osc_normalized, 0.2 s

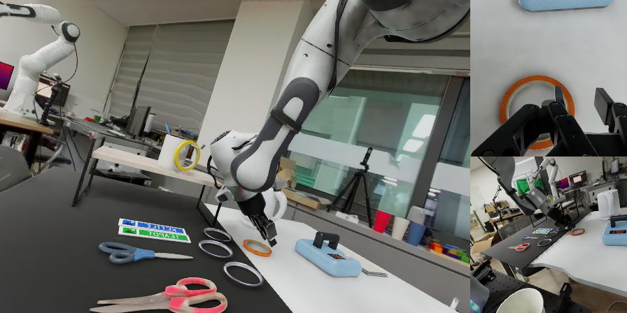R 587 -81 57, -5 -71 -70, -100 7 0, 39. Camera 50 397 264, 88 -47 0, -44 -84 30

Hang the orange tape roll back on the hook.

[-0.001, -0.002, -0.056, 0.000, 0.000, 0.000, 0.12]
